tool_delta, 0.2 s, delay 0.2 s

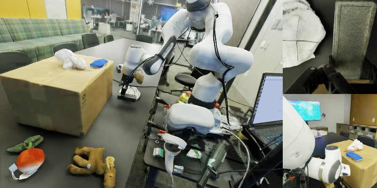R -53 493 823, -15 99 1, -8 -1 -100, 51. Camera 566, 8 49 87, 99 -15 0

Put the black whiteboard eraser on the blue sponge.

R491498415507500540460
